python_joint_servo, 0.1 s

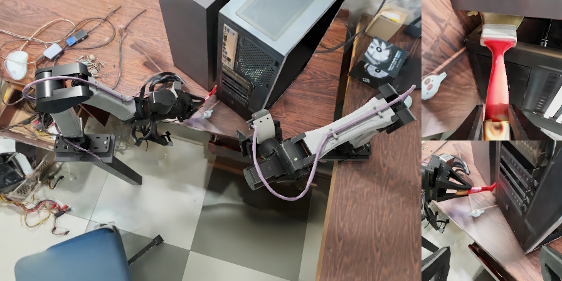R joints 115 100 82 -68 59 86, -5 -117 222, 77 39 -51, 46 -89 0, 74. L joints -77 105 38 41 -13 -102, 140 42 88, 42 -80 -43, 28 -33 90, 20. Camera -287 -6 979, 30 1 -95, 1 -100 -1
right.servo_j([2.004, 1.739, 1.429, -1.194, 1.037, 1.494])
right.gripper.move(0.074)
left.servo_j([-1.341, 1.829, 0.662, 0.715, -0.227, -1.778])
left.gripper.move(0.020)

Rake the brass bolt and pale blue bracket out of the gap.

right.gripper.move(0.075)
left.servo_j([-1.344, 1.844, 0.629, 0.782, -0.246, -1.765])
left.gripper.move(0.000)
